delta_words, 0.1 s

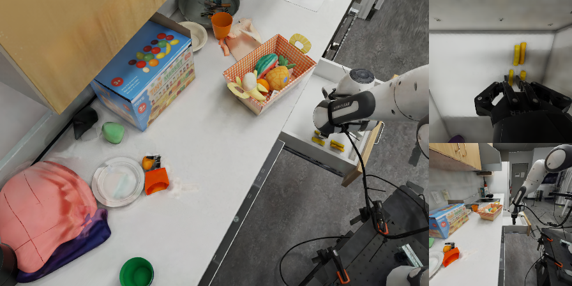R 418 1047 567, 0 100 0, -49 0 -87, 29. Camera 906, 0 89 45, 100 0 0

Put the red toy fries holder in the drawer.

R left 9 up 48 near 7 cw 1 open 41
